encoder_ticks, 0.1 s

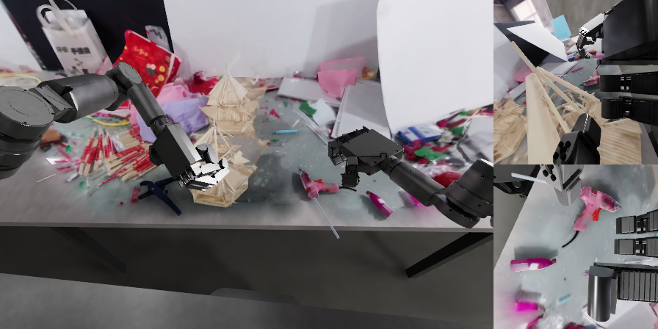R joints -68 58 -147 113 154 38 50, 518 -241 135, 1 0 -100, -100 5 -1, 64, tips -59 -55 143, -76 -129 142, -52 -146 140, -6 -90 64. L joints -161 -87 -133 -4 4 -111 24, 469 147 192, 72 -41 -57, -58 -80 -15, 15, tips -57 95 115, -56 112 111, -32 136 121, -11 105 33. Torso joints 0. Base. Head 5 50. Camera 61 6 679, 64 7 -77, 10 -100 -1
1272,2703,377,3331,3798,2477,2618,64,-59,-55,143,-76,-129,142,-52,-146,140,-6,-90,64,221,1054,538,2001,2090,791,2320,15,-57,95,115,-56,112,111,-32,136,121,-11,105,33,0,0,0,2048,2105,2617

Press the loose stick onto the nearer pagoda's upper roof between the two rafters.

1272,2703,377,3331,3798,2477,2618,66,-59,-56,143,-76,-128,142,-52,-146,140,-6,-90,64,196,1078,548,1929,2082,828,2320,23,-57,93,117,-56,114,113,-33,138,122,-11,105,32,0,0,0,2048,2104,2616
